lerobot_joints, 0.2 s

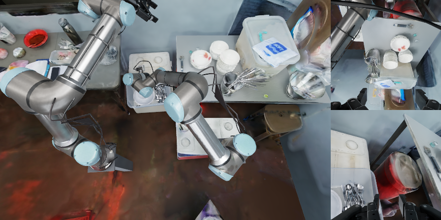R joints 132 -37 78 -130 -136 -135, 583 48 -14, 48 -53 -70, -19 -84 51, 40. L joints 59 -74 63 -110 -131 48, 576 12 524, 0 -76 -64, 100 0 -1, 87. Camera -142 7 1076, 38 -1 -92, -6 -100 -1
{"right_j1.pos": 131.9, "right_j2.pos": -37.5, "right_j3.pos": 78.2, "right_j4.pos": -130.5, "right_j5.pos": -135.7, "right_j6.pos": -135.1, "right_grip.pos": 45, "left_j1.pos": 59.4, "left_j2.pos": -73.7, "left_j3.pos": 63.5, "left_j4.pos": -110.5, "left_j5.pos": -131.4, "left_j6.pos": 47.6, "left_grip.pos": 99}

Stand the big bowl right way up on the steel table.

{"right_j1.pos": 136.2, "right_j2.pos": -25.9, "right_j3.pos": 68.9, "right_j4.pos": -146.8, "right_j5.pos": -136.5, "right_j6.pos": -139.4, "right_grip.pos": 46, "left_j1.pos": 59.4, "left_j2.pos": -73.7, "left_j3.pos": 63.5, "left_j4.pos": -110.5, "left_j5.pos": -131.4, "left_j6.pos": 47.6, "left_grip.pos": 100}
